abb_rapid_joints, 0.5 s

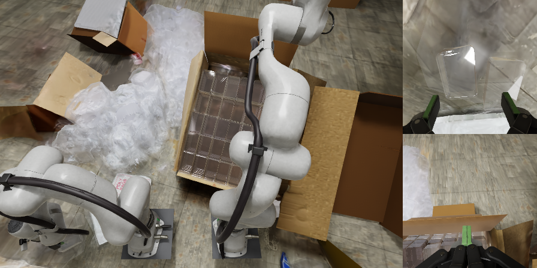R joints -11 0 -7 -75 2 123 0, 656 -420 919, 73 -19 -66, -27 -96 -2, 0. L joints 77 36 12 -135 -36 168 6, -44 691 110, 0 0 -100, 88 47 0, 91. Camera -196 -41 1380, 54 -2 -84, 0 -100 2
T_ROB_R: MoveAbsJ [-10.8,-0.3,-7.0,-74.5,2.3,122.8,0.5], vmax, fine, tool0;
T_ROB_R: g_MoveTo 0.0;
T_ROB_L: MoveAbsJ [76.7,35.7,12.2,-135.4,-36.4,168.4,6.3], vmax, fine, tool0;
T_ROB_L: g_MoveTo 90.8;

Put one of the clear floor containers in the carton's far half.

T_ROB_R: MoveAbsJ [-10.8,-0.6,-6.9,-75.0,2.3,123.0,0.6], vmax, fine, tool0;
T_ROB_L: MoveAbsJ [86.0,47.1,6.0,-128.0,-40.2,173.5,9.5], vmax, fine, tool0;
